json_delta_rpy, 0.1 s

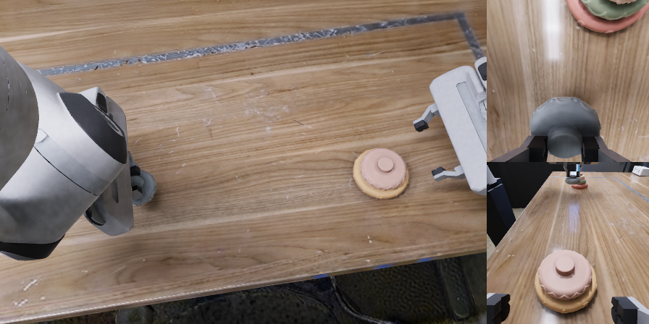R 443 -330 77, 1 75 -67, 100 -1 0, 78. L 464 138 80, 0 -37 -93, 100 0 0, 26. Camera 83 34 797, 47 -8 -88, -17 -99 0

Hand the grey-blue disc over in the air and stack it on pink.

{"right": {"position": {"x": 0.3, "y": 0.3, "z": -0.1}, "grip": 1.00}, "left": {"position": {"x": -0.2, "y": 0.2, "z": -0.5}, "grip": 0.26}}
